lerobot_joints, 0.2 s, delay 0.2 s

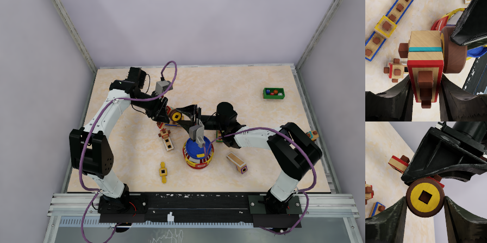R joints 40 99 47 51 -46 -63, 302 73 201, 8 100 -1, 48 -3 88, 51. L joints -13 97 84 -59 45 30, 310 126 177, 6 -75 -66, -79 -44 43, 31. Camera -157 25 959, 50 4 -87, 1 -100 -4
{"right_j1.pos": 40.0, "right_j2.pos": 99.0, "right_j3.pos": 46.8, "right_j4.pos": 51.0, "right_j5.pos": -45.8, "right_j6.pos": -63.2, "right_grip.pos": 53, "left_j1.pos": -13.2, "left_j2.pos": 96.8, "left_j3.pos": 84.4, "left_j4.pos": -58.7, "left_j5.pos": 45.1, "left_j6.pos": 29.9, "left_grip.pos": 32}

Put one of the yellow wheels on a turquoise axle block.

{"right_j1.pos": 39.9, "right_j2.pos": 98.9, "right_j3.pos": 46.6, "right_j4.pos": 51.3, "right_j5.pos": -46.0, "right_j6.pos": -63.0, "right_grip.pos": 67, "left_j1.pos": -13.3, "left_j2.pos": 96.3, "left_j3.pos": 83.8, "left_j4.pos": -58.1, "left_j5.pos": 44.6, "left_j6.pos": 29.6, "left_grip.pos": 18}
